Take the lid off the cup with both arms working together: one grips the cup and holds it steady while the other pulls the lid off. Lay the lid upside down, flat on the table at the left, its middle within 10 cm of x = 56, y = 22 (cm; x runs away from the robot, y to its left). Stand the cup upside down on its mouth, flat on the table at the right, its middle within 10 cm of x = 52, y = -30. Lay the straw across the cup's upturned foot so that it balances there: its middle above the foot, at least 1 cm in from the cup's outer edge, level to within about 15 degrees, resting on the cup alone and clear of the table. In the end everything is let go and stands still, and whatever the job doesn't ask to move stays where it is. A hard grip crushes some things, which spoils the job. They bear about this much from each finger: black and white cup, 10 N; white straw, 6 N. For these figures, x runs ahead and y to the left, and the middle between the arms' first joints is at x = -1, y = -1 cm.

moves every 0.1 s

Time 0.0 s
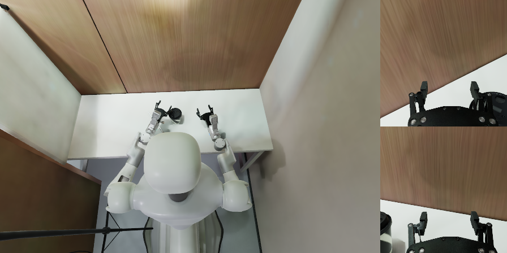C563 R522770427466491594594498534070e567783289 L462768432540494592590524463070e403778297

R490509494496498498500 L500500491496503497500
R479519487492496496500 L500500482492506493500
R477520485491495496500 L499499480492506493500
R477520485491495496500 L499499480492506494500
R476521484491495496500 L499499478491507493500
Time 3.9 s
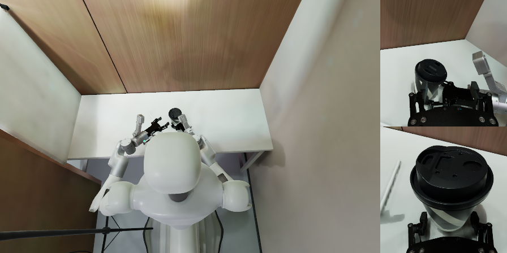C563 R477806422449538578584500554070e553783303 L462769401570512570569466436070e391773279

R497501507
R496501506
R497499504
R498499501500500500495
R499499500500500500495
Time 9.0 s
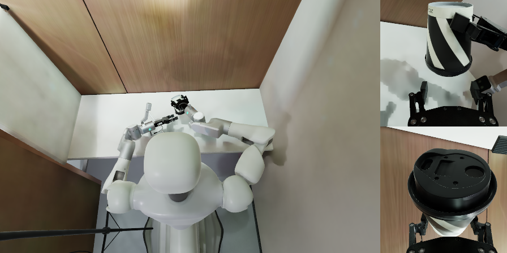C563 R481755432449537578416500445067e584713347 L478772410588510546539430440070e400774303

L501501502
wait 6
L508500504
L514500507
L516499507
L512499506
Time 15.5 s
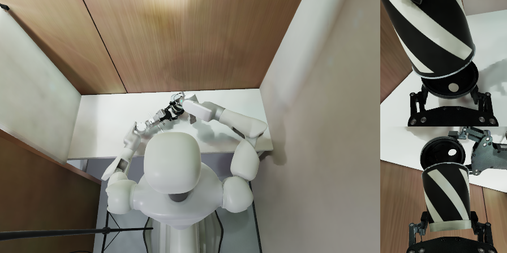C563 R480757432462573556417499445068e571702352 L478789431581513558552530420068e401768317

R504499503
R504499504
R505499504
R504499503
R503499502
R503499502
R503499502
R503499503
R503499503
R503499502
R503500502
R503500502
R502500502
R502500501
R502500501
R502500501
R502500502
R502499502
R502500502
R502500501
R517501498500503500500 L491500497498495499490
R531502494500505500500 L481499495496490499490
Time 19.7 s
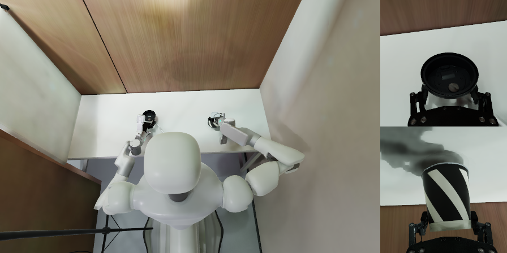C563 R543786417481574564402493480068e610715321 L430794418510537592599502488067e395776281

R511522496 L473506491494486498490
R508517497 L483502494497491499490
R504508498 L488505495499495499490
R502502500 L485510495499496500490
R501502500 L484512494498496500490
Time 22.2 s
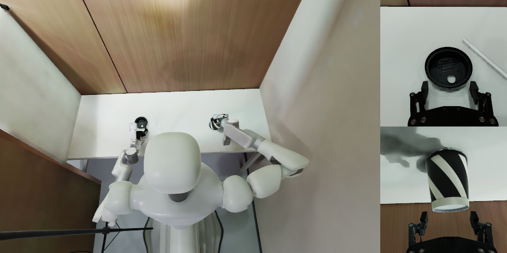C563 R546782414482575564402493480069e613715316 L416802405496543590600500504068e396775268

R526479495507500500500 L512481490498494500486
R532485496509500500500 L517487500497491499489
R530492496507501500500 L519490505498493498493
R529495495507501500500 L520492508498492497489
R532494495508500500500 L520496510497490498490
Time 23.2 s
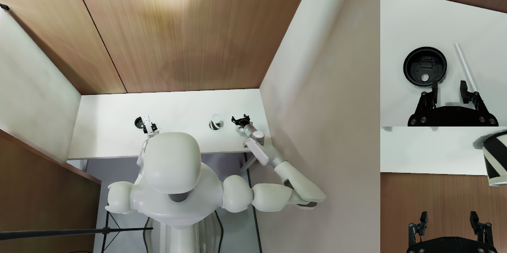C563 R578771410482553583402500479069e620716285 L432797409467555577592499540035e429785285

R506502498 L522498511496489498490e529497531
L522498511497491498493e520496529
L512497508499496500500
L511498506499497499490
L508499504498495499491
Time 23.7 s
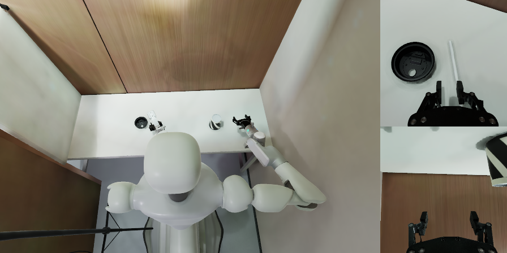C563 R579771410483553583402500480069e620716284 L439797412459559570586499551022e439784295

L510498505498495499494
L508498505499496499500
L507499504499496499500e504496513
L506499504499496500500e503496513
L507497505499497500500
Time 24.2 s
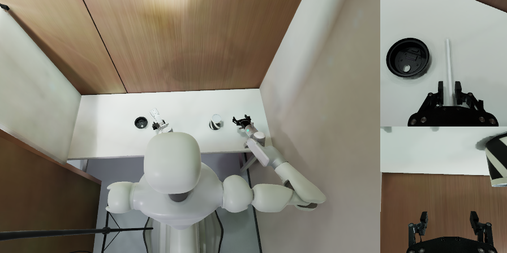C563 R579772410483553583402500480069e620716284 L442797414455561565582500557019e443782300

L506498503499497500500
L503498502
hold
hold
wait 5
L496508505
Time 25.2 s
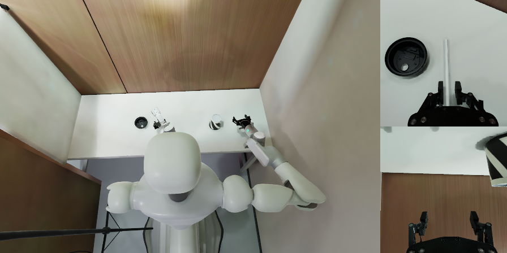C563 R579772410483553583402500480069e620716284 L444796415453561564581500559019e446781302

L492514509
L489516510
L492509506
L494507504
L495508504e489500505
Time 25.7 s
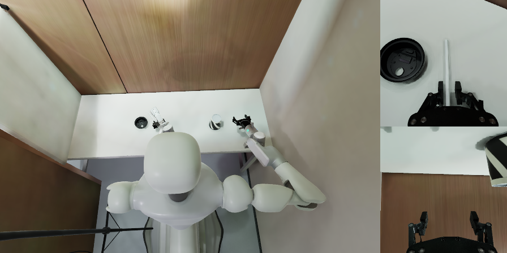C563 R579772410483553583402500480069e620716284 L441802418454562564581500559019e443781303

L494509504e488500506
L494506504
L497504503
L498505502
L498506502
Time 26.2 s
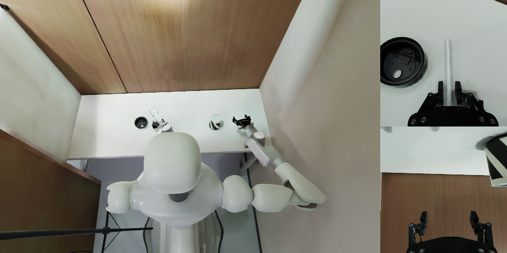C563 R579772410483553583402500480069e620716284 L440805420453562564581500559019e440781305

L498507502
L498505502
L498502501500499500495e493499504
L499500500500499500495e494499503
L499499500500500501495
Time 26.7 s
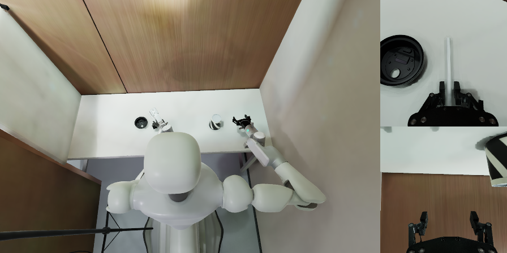C563 R579772410483553583402500480069e620716284 L439807420453562563580500560014e438781306

L499500500500500500495
L499500500500500500495
L499500500500500500495
hold
hold
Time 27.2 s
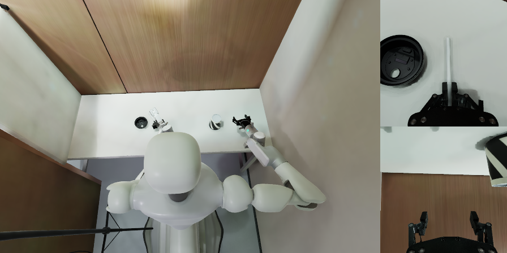C563 R579772410483553583402500480069e620716284 L439807420453562563580500560007e438781306

hold
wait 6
L503484500500502500500
L506468500500503500500
L511467501501508500500
L515476502501513499500
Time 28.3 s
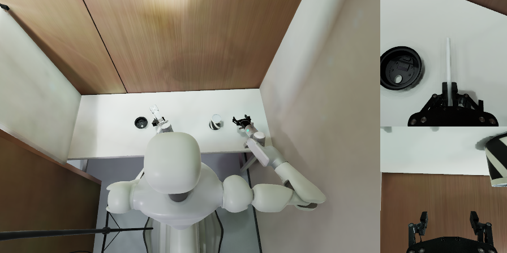C563 R579772410483553583402500480069e620716284 L442797420459562567585500552007e437781306

L515486500500516500500
L516490499501518500500
L516492498501519500500
L515492498500519501500
L516491499500519501500
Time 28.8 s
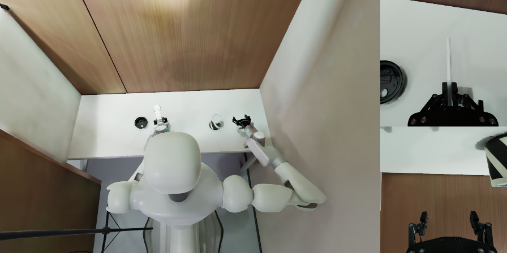C563 R579772410483553583402500480069e620716284 L451793420484562576598500521007e426781304

L516491499501519500500
L516490499501519500500
L515491499500519501500e462488510
L515490500501518501500e460484513
L514489501501518502500
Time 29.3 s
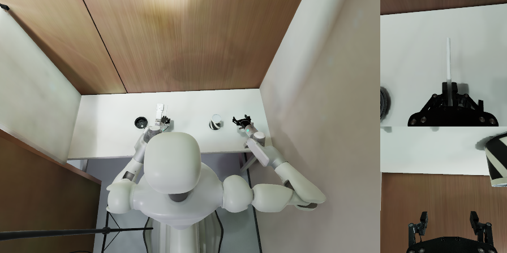C563 R579772410483553583402500480069e620716284 L460789419511562578599499487007e409776307

L516490500501519501500
L515490500501519501500
L513491499501518501500e464472516
L514491500500518501500e466468518
L512492501500519502500
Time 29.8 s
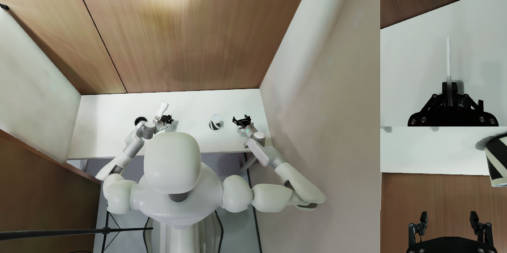C563 R579772410483553583402500480069e620716284 L469784418537562569588499453007e394764314

L513492501501519501500
L512493502501518501500
L513493501500518501500
L517492501500516501500
L521492501501513501500
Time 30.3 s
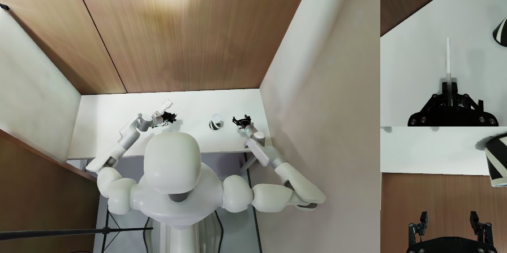C563 R579772410483553583402500480069e620716284 L477781417556562555571499429007e387753322

L530493500501508500500
L535494499500504500500
L535495498e518499517
L534495499e519499516
L535495499
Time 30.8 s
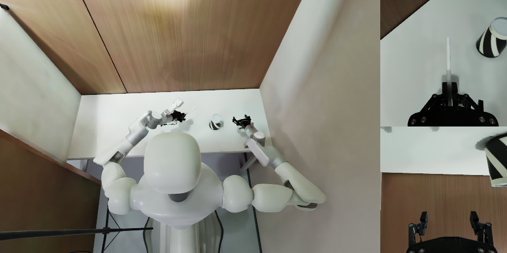C563 R579772410483553583402500480069e620716284 L494777416560562551565500424007e396752330

L536495497
L525497498
L519498499
L518498500
L519497499e510495509
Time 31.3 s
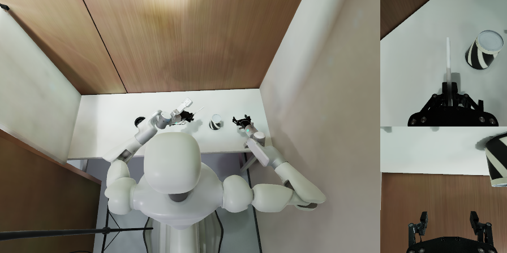C563 R579772410483553583402500480069e620716284 L507776415560562551565499424007e405754334

L515499500e506493508
L511499501
L510499500
L508499500
L507500500
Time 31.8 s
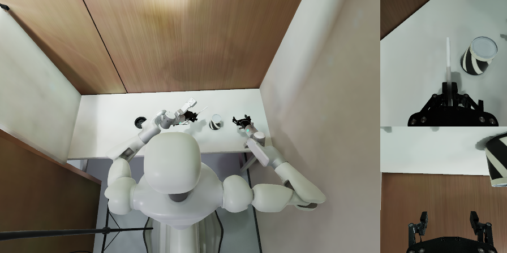C563 R579772410483553583402500480069e620716284 L512775415560562551565499424007e408752337

L508500500e502493505
L508500500e501492506
L503500501
hold
hold
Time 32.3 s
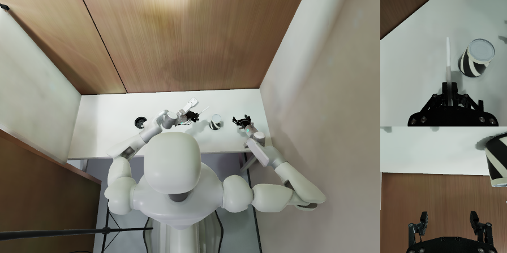C563 R579772410483553583402500480069e620716284 L514775415560562551565500424007e410751339

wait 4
L515502501
L530503500
L538504498
L536504499
L536505500
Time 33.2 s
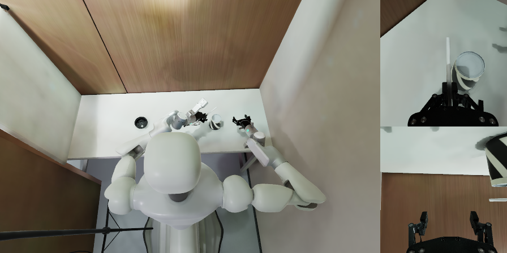C563 R579772410483553583402500480069e620716284 L529776415560562551565500424007e420751341

L534504499e526493508
L520503499e513491507
L515504501
L516506502
L518506499
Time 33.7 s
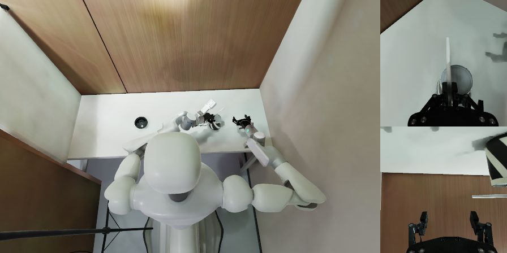C563 R579772410483553583402500480069e620716284 L540779415560562551565499424007e429749344

L514505500
L511505500
L507505500
L505506500e502495503
L504507500e501494503
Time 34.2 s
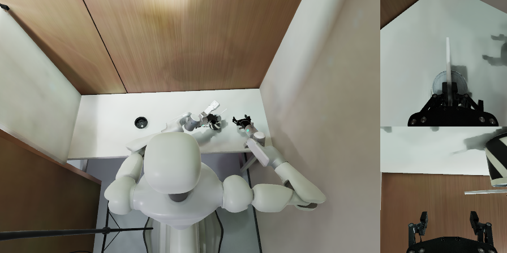C563 R579772410483553583402500480069e620716284 L544781414560562551565499424007e433748344

L503507501
L503507501
L503505500
L501503500
hold
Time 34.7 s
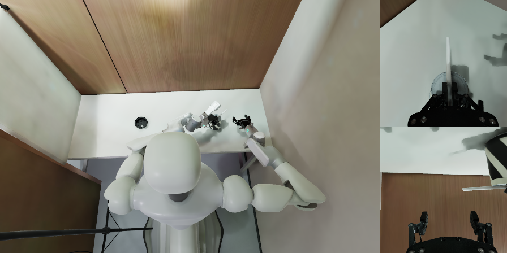C563 R579772410483553583402500480069e620716284 L545783415560562551565500424007e434747345

hold
hold
L500501499500501500519
L500501499500501500519
L499500500500500500513
L498501501
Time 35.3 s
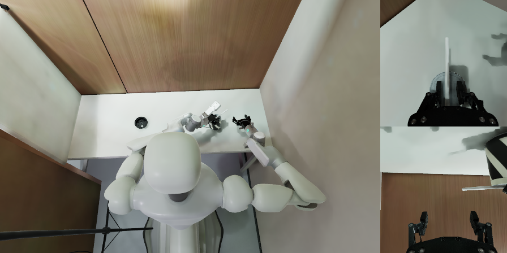C563 R579772410483553583402500480069e620716284 L546783415561561550564500423024e434747345

hold
hold
hold
L496487497501500500510
L493474495501500500510
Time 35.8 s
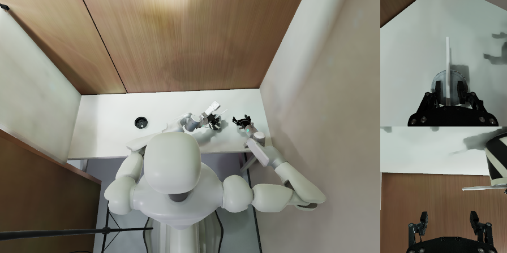C563 R579772410483553583402500480069e620716284 L545782414560562551564500423027e433747345

L487462489502500497524
L481458484504500495519
L475458478505500494531
L473458474505501494522
L484475484503501496513e477500496
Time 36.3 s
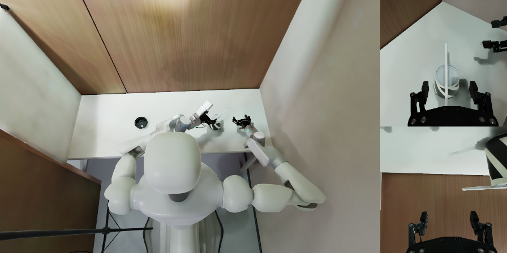C563 R579772410483553583402500480069e620716284 L534762405565554554564500423068e420750342

L495491495e491497500
hold
L500498499
L500498499
L500498499
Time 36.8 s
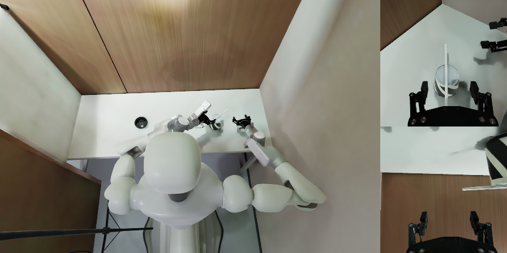C563 R579772410483553583402500480069e620716284 L533761405565553554564500423069e418749342

L501498499
hold
hold
hold
hold
